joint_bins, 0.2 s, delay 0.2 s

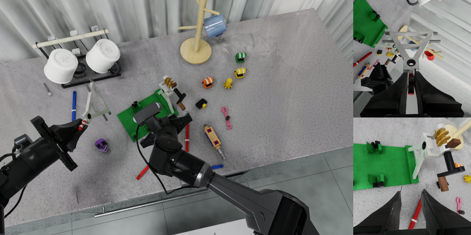R joints 46 113 -102 -41 62 42, 409 -20 121, 66 -10 -74, 24 -91 33, 29. L joints 12 83 -67 -79 60 -29, 387 196 245, 64 -72 -27, 53 16 84, 8. Camera 141 -2 759, 39 -7 -92, -20 -98 -1

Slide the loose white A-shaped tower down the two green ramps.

128 129 127 128 128 128 76 122 138 123 128 130 106 0
